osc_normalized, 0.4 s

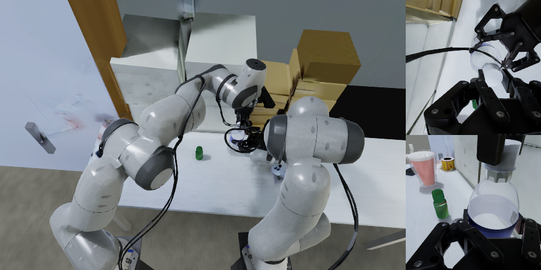R 487 -224 134, 47 82 -33, 87 -50 0, 66. L 483 -228 233, 0 1 -100, -97 -26 0, 32. Camera -160 -24 1126, 55 -4 -83, -3 -100 2

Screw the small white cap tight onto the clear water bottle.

[-0.001, -0.002, 0.000, 0.000, 0.000, 0.000, 0.39, 0.003, -0.004, -0.056, 0.000, 0.000, 0.000, 1.00]
